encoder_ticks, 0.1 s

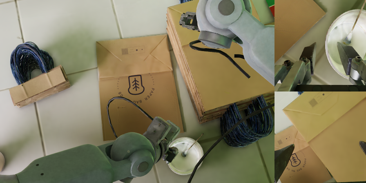R joints -19 53 -25 97 127 -23 87, 523 -192 283, 30 -10 -95, -35 -94 0, 101. L joints 40 -69 51 -86 -68 37 -32, 278 -101 41, 18 -37 -91, -64 -75 17, 33. Camera 121 1 1194, 27 -1 -96, -4 -100 0
1828,2649,1763,3155,3489,1781,3035,101,2508,1264,2627,1068,1272,2466,1679,33

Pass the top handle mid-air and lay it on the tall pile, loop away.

1828,2649,1763,3155,3489,1781,3035,101,2492,1304,2636,997,1225,2473,1641,34
